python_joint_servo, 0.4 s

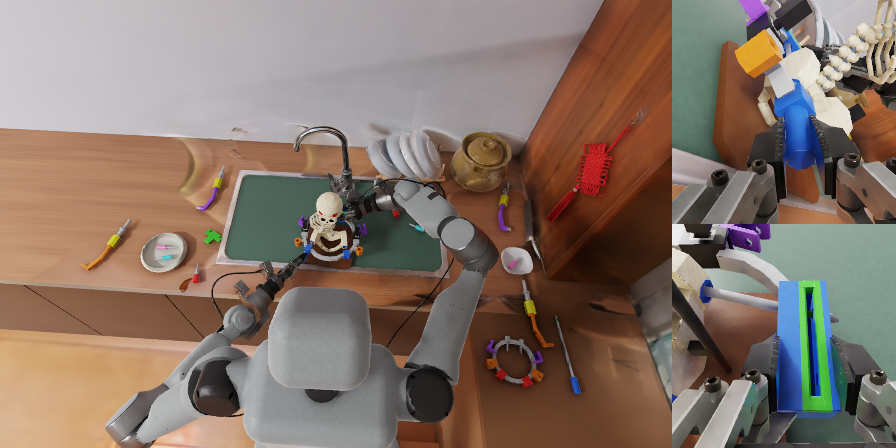R joints -141 -68 72 55 93 8 -54, 637 17 63, 8 78 -62, 99 -10 1, 31. L joints 81 -43 -15 -123 -96 0 -1, 462 111 64, 82 -55 -13, -17 -46 87, 16. Camera -163 -35 1227, 55 3 -84, 6 -100 0
right.servo_j([-2.466, -1.193, 1.265, 0.963, 1.630, 0.139, -0.934])
right.gripper.move(0.031)
left.servo_j([1.420, -0.756, -0.257, -2.139, -1.673, 0.006, -0.014])
left.gripper.move(0.016)

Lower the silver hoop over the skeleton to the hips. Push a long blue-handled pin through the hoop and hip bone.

right.servo_j([-2.465, -1.194, 1.266, 0.973, 1.630, 0.141, -0.933])
right.gripper.move(0.021)
left.servo_j([1.416, -0.757, -0.255, -2.137, -1.674, 0.008, -0.015])
left.gripper.move(0.028)
